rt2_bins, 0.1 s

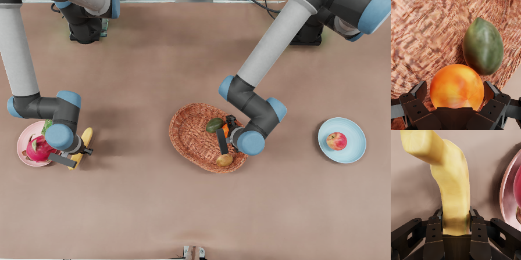R 605 -461 30, -6 -20 -98, -30 -93 21, 32. L 522 161 53, -39 -11 -91, -88 -25 41, 85. Camera 824 33 1084, -29 -1 -96, -3 100 -1

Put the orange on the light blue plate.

0 128 128 128 128 128 128 234 128 128 128 128 128 128 12
